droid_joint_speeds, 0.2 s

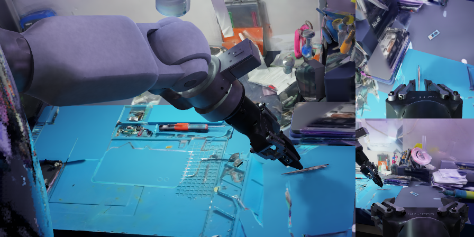R joints -105 71 31 128 13 -15 -1, 424 -217 115, 95 16 -27, 17 -99 1, 102. L joints -25 -74 103 -57 -83 19 34, 629 -12 30, 14 -47 -87, -95 -30 0, 20. Camera -114 -196 852, 67 33 -66, 24 -94 -23

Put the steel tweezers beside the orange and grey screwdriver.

[0.00, 0.00, 0.00, 0.00, 0.00, 0.00, 0.00, 0.00, 0.07, -0.07, -0.01, 0.10, -0.01, -0.01, 0.00, 0.80]
